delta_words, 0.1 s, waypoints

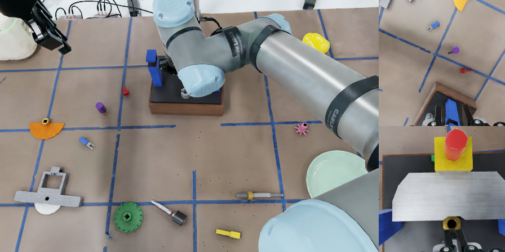R -46 665 471, 1 98 21, 100 0 -4, 10. L -288 439 402, 14 99 7, -44 0 90, 28. Camera 802, -5 91 42, 100 5 0

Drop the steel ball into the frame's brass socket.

R up 1 away 3 tipaway 0 close 10 L near 1 tipright 1 close 1
